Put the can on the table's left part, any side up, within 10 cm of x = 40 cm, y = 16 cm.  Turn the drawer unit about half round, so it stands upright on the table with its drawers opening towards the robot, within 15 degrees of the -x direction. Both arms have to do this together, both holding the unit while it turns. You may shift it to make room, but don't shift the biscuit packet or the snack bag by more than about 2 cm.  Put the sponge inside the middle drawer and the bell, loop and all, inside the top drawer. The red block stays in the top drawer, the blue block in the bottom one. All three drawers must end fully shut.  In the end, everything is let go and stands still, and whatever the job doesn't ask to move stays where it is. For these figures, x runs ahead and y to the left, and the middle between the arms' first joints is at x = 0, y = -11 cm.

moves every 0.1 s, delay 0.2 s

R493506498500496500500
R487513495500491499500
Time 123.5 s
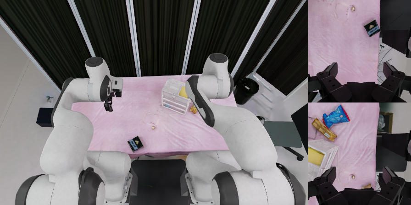C560 R558717376501600499501499400085e560632258 L434717375499600501501501400085e434633256

R478521493501488499500
R476523492502486499500
R482517494501489499500
R483517494501489499500
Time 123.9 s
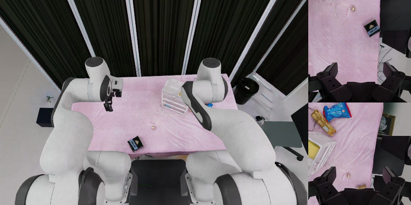C560 R550724373502600500518500402085e562632257 L434717375499600501501501400085e434633256

R480519493501486499500
R480519493501489499500
R480520493501489499500
R479519494500487499500
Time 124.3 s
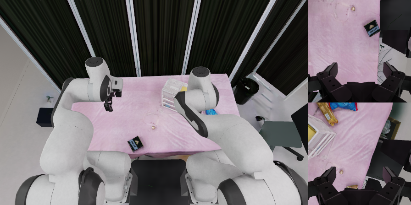C560 R542732370504600502535500406085e564632257 L434717375499600501501501400085e434633256

R480519494500489499500
R479520495500489499500
R479520494501486499500
R480520493500488499500
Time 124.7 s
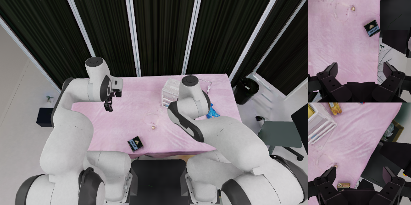C560 R536738368506600503549500413085e566631259 L434717375499600501501501400085e434633256

R480520494500489499500
R479520495500487499500
R479519495500489499500
R480520493500489499500
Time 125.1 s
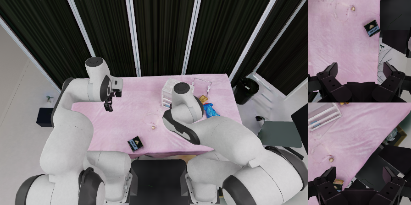C560 R526747364507600504568499426085e566629265 L434717375499600501501501400085e434633256

R479520494500486498500
R480519494500488498500
R480521494500489499500
R480520495500487499500
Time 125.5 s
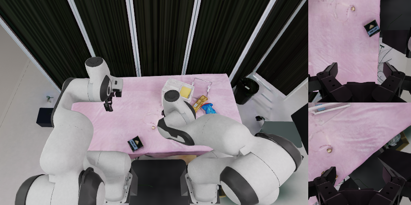C560 R518754361508599506579497438085e563627272 L434717375499600501501501400085e434633256

R480519493500489498500
R480520494500489498500
R478519495500486498500
R479519494499489498500
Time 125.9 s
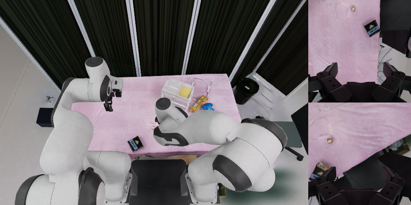C560 R510763358510599507589495455085e557625283 L434717375499600501501501400085e434633256

R480520494499489498500
R479520496500486498500
R480519495500489499500
R480520495499490498500
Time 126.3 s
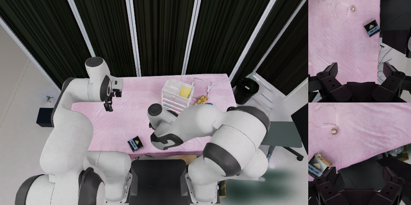C560 R501771354511599509596491474085e551625294 L434717375499600501501501400085e434633256

R479520496499486497500
R479519494499489498500
R480520495500490499500
R479520496500486498500
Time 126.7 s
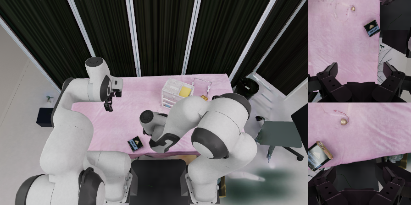C560 R492780351513599509599488491085e543627306 L434717375499600501501501400085e434633256

R480519494499489498500
R479520494499490497500
R479519496500486497500
R480520493500489498500
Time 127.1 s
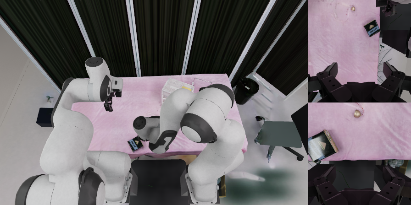C560 R485787348514598511598485510085e536632318 L434717375499600501501501400085e434633256

R480521495499490498500
R479520497499487497500
R480519495499489497500
R483518496499491497500
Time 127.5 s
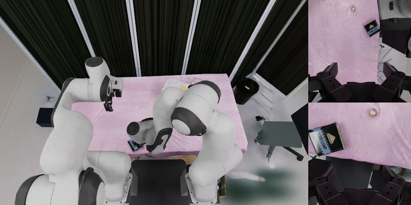C560 R477794345515598512595483526085e530637325 L434717375499600501501501400085e434633256

R487514499500491498500
R486514497499492498500
R488512497500493498500
R492508500500495499500
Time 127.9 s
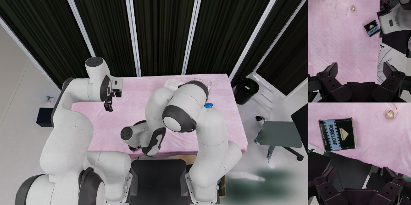C560 R470801343516598513589480540085e523643330 L434717375499600501501501400085e434633256

R494506499500497499500
R495506499499497499500
R494506499500497499500
R495506499500497499500
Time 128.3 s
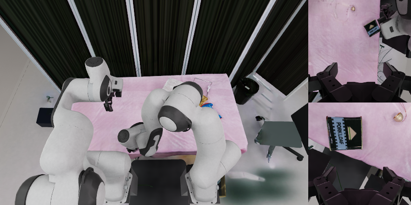C560 R467804341517598514586478547085e519647332 L434717375499600501501501400085e434633256

R495506498500497499500
R495506499500497499500
R496504501
R499503501
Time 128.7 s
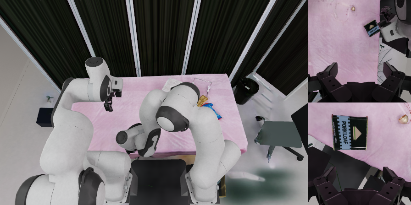C560 R465806340518597514583478551085e517649333 L434717375499600501501501400085e434633256

hold
hold
hold
hold
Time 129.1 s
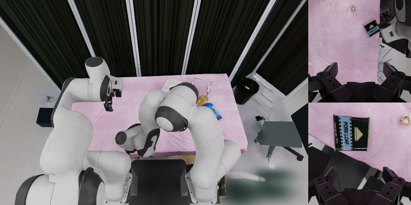C560 R464807341518597514583477551085e516650333 L434717375499600501501501400085e434633256

R500510500500501500486
R499519499500501501486
R499531498500501501473
R499535498500502501482
R498536500500502500483
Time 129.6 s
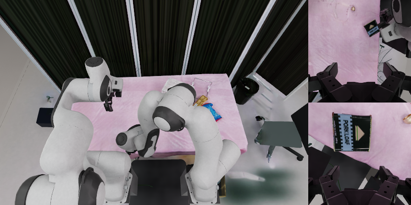C560 R465814340518597514584478550071e512655335 L434717375499600501501501400085e434633256

R497535502500500500491
R498521503
R495510507
R493504512
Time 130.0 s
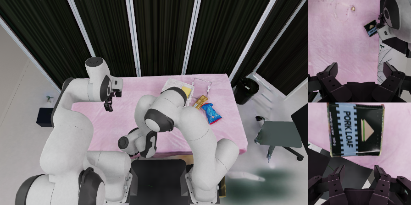C560 R465826340518597513584477549054e506664338 L434717375499600501501501400085e434633256

R487504523
R485504528
R481500534
R482499532
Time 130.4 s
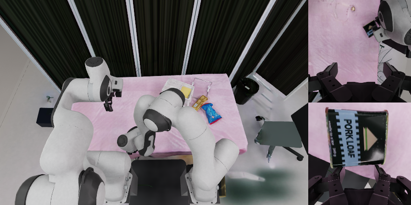C560 R460829348518597514584478549054e505669341 L434717375499600501501501400085e434633256

R488500520
R488501518
R488500519
R486499522
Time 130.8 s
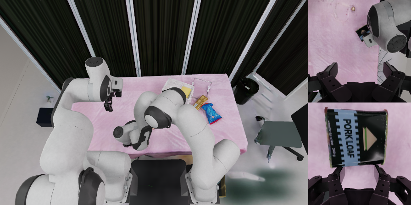C560 R454829358518597514584478549054e507672345 L434717375499600501501501400085e434633256

R492500514
R495500508
R494500508
R493499511
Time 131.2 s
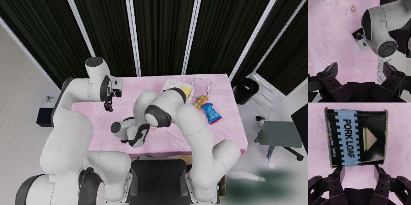C560 R450829365518597514584478549054e507675346 L434717375499600501501501400085e434633256

R494500509
R496500506
R496500506
R496499507
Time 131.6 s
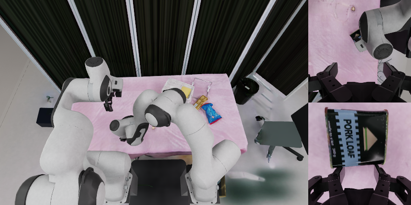C560 R448829368518597514584477549054e507676347 L434717375499600501501501400085e434633256

R496499507
R497500505
R498500502
hold
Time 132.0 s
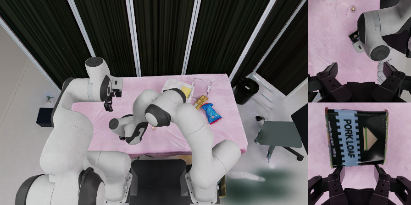C560 R446829371518597514584477549054e507677348 L434717375499600501501501400085e434633256

hold
hold
hold
hold
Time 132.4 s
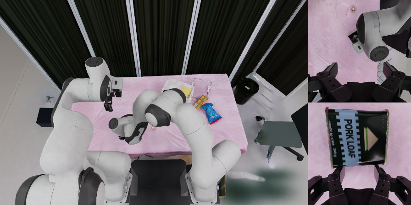C560 R446829371518597514584478549054e507678348 L434717375499600501501501400085e434633256

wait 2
R503491495 L504502504500496500500
R506482490 L508504507500492499500
R510470493 L514507513500488499500
R511465499500499501500 L516508516500485499500
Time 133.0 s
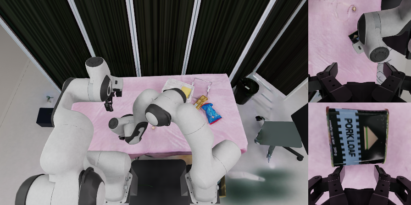C560 R447826369518597513584478549054e509674348 L436718377499600501506501400085e434632258

R508478503 L511504511500490499500
R518488505499498501500 L510504509500491499500
R526492507499497501500 L512505510501486499500
R525490508 L513506511500489499500
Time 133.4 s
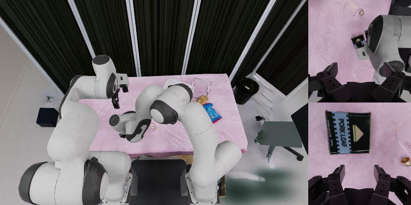C560 R450816370517598514584478550054e513665346 L440720381500600501522501402085e436629264

R527490504501497502500 L514507512500489499500
R529494498502496501500 L512505512500486499500
R527496497502497501500 L512506510500489500500
R527491503502497502500 L513507510500489499500
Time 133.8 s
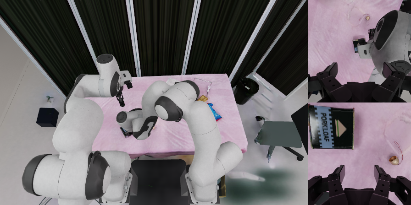C560 R461813373515598514582479554054e519660347 L445722385502600502540501408085e437628268

R528490505502496502500 L513506513501486499500
R527491503501497502500 L512506510500489499500
R527489504500497502500 L513507510500489499500
R527488506500496502500 L512506512500486499500
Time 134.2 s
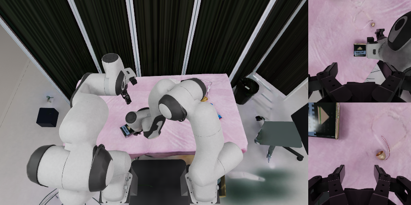C560 R474810374512598517579480558054e525654344 L451726390502600502557501418085e439626274

R525489504500497502500 L512506510500489500500
R526488504500497503500 L514507510500489499500
R526486506500496503500 L513507512501486498500
R524486506500497502500 L511506510500489499500
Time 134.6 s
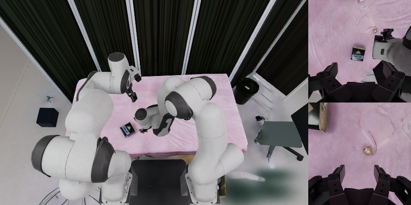C560 R483806377509598517577482562054e531649343 L455728394502600503569500428085e440625279

R525485507499497502500 L513507510500489500500
R524485507499496502500 L514506511500486499500
R521486506499497503500 L512507510500489499500
R524485506499497503500 L512508510500488499500
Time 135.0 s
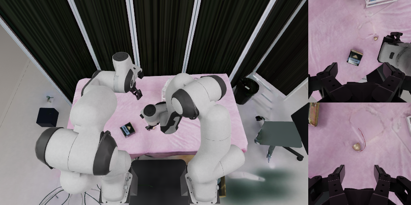C560 R494800381505598517573485566054e539644341 L461731398503600504583500445085e442625285

R523484507499496503500 L513508512500485499500
R520485507499497502500 L513506509500489499500
R521484508499497502500 L515508511500488499500
R520484508498496502500 L515509513500484499500
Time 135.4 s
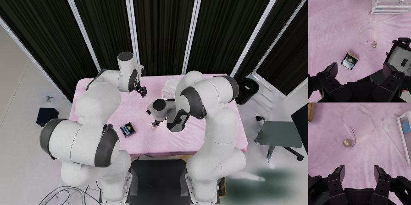C560 R503794385502599516571487569054e546640338 L466733402504600504591498459085e442625291

R515487507499498502500 L512508510500490500500
R517487507499498502500 L512508511500490500500
R516487508498496502500 L513508512501484499500
R525480517498496502500 L522513515500482499500
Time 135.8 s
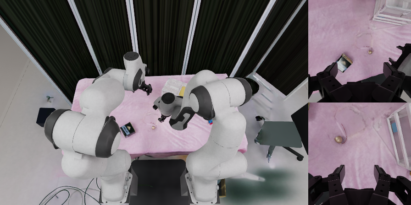C560 R510789389499599514568490573054e553636334 L471737406505600505597497476085e443625298

R527481517498496502500 L522515515500482499500
R520483515498496502500 L518511516500484499500
R520483517497496502500 L517509513501485499500
R518486515498497501500 L512507509500489499500
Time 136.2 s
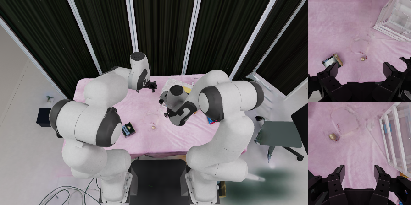C560 R520781396494599511563495577054e561633330 L480742412505600507600495505085e442626307

R516487516498497501500 L513508510500489499500
R516487518498497500500 L515509512500486499500
R516488518 L515509510500489500500
R516489520498498500500 L514509509500489499500
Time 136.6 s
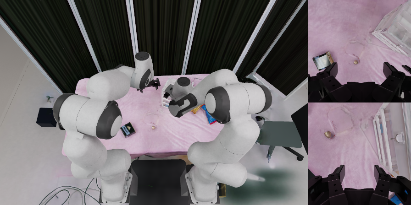C560 R527776404493599508559498580054e566632328 L485745417505600508597493524085e442627314

R513490521497496501500 L514508511501486499500
R514491521497497501500 L513508510501489499500
R515492523497498500500 L515509509500489499500
R513494522497497500500 L514507511500486499500
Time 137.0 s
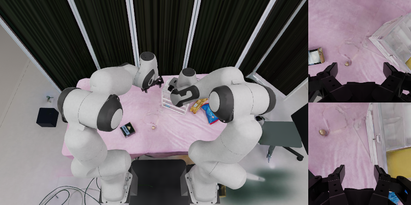C560 R535771414493600505556500583054e569633329 L492749420506599509591491540085e442630321

R513493522497498499500 L513507510500489499500
R515494525497498499500 L515508509500489499500
R513495526497497499500 L513508511500486498500
R511496523497498500500 L513506510500489499500
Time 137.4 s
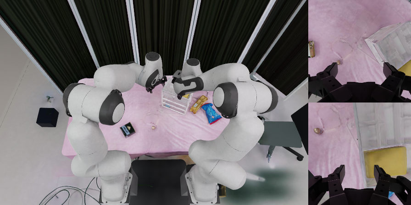C560 R540768423493600500553504585054e574636333 L497752424506599510582489556085e443632328

R514496524496497500500 L514507509500489499500
R515496526496497500500 L513507510500486499500
R512495525496498500500 L513506509501489499500
R513496525496497500500 L513509509500489499500
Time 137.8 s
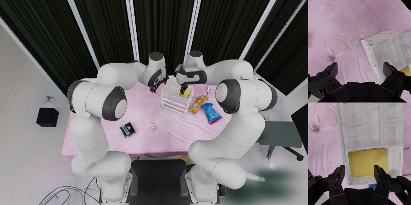C560 R545766433493600495550508586054e578641339 L502754428506599511569488571085e445635333

R514496525496497500500 L513509511500486498500
R514496524496498500500 L512508510500490499500
R515496524495498501500 L513511509501490499481
R514497524495497501500 L511512509501488498481
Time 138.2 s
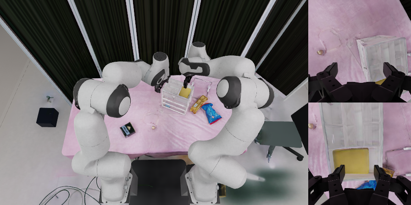C560 R551763444492599489546514587054e581648346 L508758431507599512556486581085e447639337

R512496521497498501500 L510512508500492499484
R510503517497498501491 L506511505500495500475
R506508513496498501491 L502507503501497500483
R506510515495498501494 L502506501501498500485
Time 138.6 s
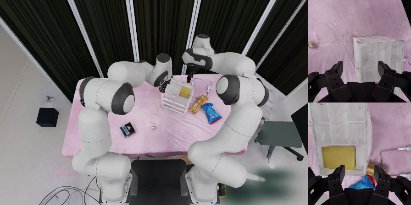C560 R555762451490598483543520588051e583657353 L511762434507599513545485588064e450642341

R505506512 L502506501500498500494
R501506505499500499491 L501505502500499500487
R497506501499500499491 L501503502500499500487
R497509500499500499494 L500504501500499500487
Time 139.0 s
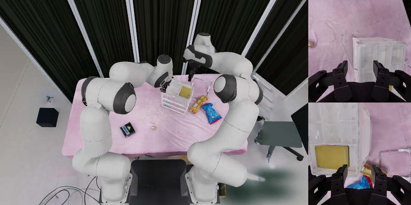C560 R557765455488597479541524588042e583663358 L512764434507599513543485589049e451643342

R499509502 L501503501e507501498
R500508502 L501503501e508501498
R498507502499501499500 L502503501
R498507501 L501502501
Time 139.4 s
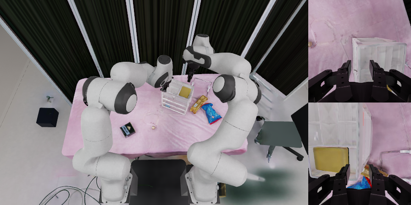C560 R556769455488597477541526588036e583665359 L512766434507599513542485589036e452643342

R499504502 L499502502
hold
hold
hold
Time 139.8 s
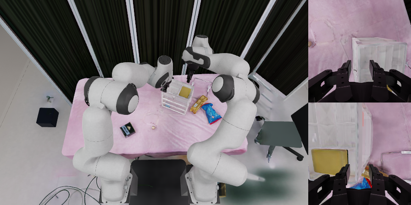C560 R555770455488596476541527587036e582666360 L512766434507599513542485589036e453643342

hold
hold
hold
hold
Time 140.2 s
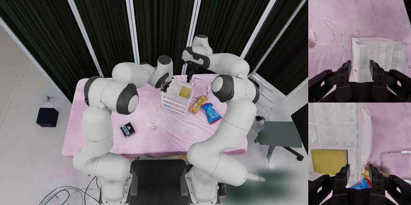C560 R555770456489596476541526587036e582666360 L512766434507599513542485589036e453644343

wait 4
R499508495 L501508500
R498515492 L501515501
R498518491 L501518502
R499509495 L500510502
R500505498 L500505501
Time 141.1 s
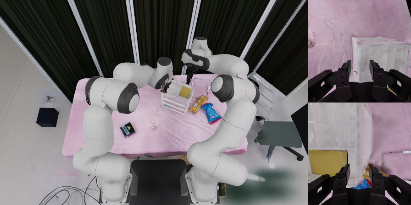C560 R554774454489597476542526587036e582666360 L512770434507599513542485589036e453645344

R499506498 L500506500
R499509497 L500509500e509503499
R499509498 L501508501e510503499
R499507498 L502506500
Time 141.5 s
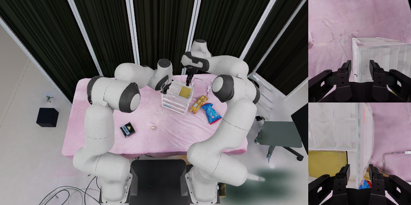C560 R554778452489597476542526587036e583667360 L512774435507599513542485589036e455647346

R499507498 L501506501
R499507498 L499507502
R499504499 L500504501
hold
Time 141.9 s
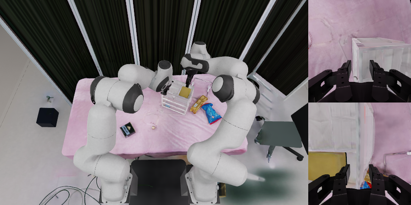C560 R554781452489597476542526587036e583667361 L512777435507599513542485589036e457648346

R500499500500500500464 L500498500501500500464
R500500500500500500464 L500499499501500500464
R500500500500500500467 L500500499500499500467
R500500500500500500476 L500500499500500500476
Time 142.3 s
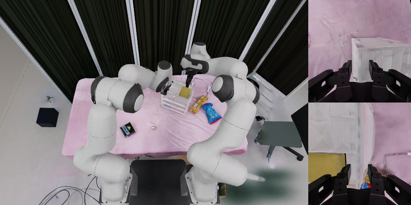C560 R554781452489597477542526587023e583668361 L513777435507599514542484589024e457649347

R500500500500500500485 L500499501500500500485
R500500500500500500488 L498501498500500501494
R501500501500500500488 L499501499500500501494
R501500501500500500488 L499500499500500501494
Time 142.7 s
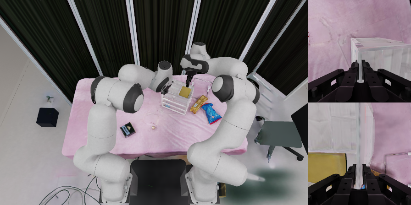C560 R554781451489597476541526587012e583668361 L513777435507599514542484589006e457649347

hold
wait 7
R501493501 L499494500
R501487501 L500487500
R500481498500503500490 L497482502500503500494
